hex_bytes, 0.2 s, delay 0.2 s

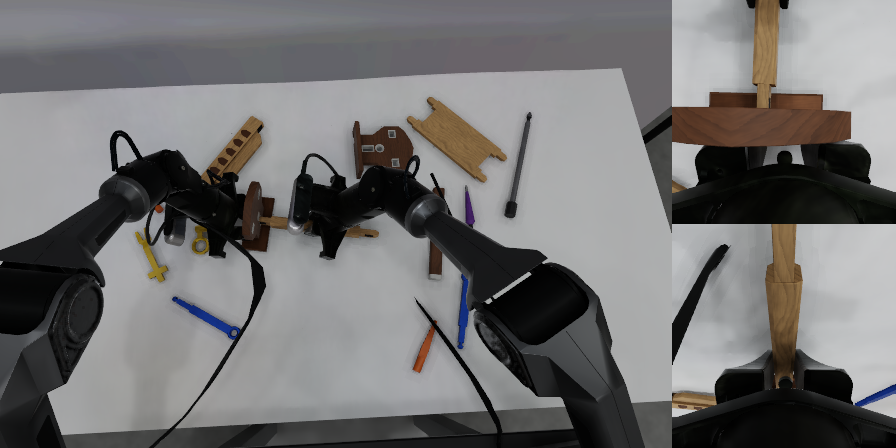R -43 742 241, -51 86 4, -13 -3 -99, 18. L -163 746 239, 34 94 -3, -8 0 -100, 29. Camera 774, 0 95 31, 100 0 0

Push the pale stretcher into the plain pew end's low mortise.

80080080080380080AF887FF7C97F98058047F3A75
